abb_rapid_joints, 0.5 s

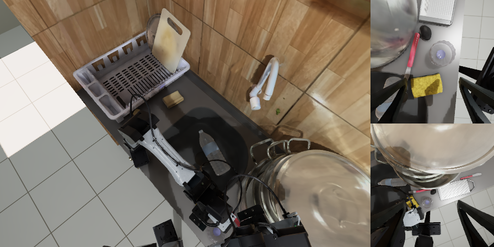R joints -13 78 97 -84 -5 -11, 275 -276 460, 45 0 -90, -1 -100 0, 98. L joints -65 110 83 -41 0 1, 192 -175 250, 17 -35 -92, -91 -42 -1, 98. Camera 76 -189 1110, 18 42 -89, 92 -39 0
T_ROB_R: MoveAbsJ [-13.0,77.5,97.2,-83.9,-5.3,-10.7], vmax, fine, tool0;
T_ROB_R: g_MoveTo 98.2;
T_ROB_L: MoveAbsJ [-64.6,109.5,83.3,-41.0,0.0,0.8], vmax, fine, tool0;
T_ROB_L: g_MoveTo 98.2;

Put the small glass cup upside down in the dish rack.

T_ROB_L: MoveAbsJ [-66.6,114.0,87.1,-39.5,1.0,3.0], vmax, fine, tool0;
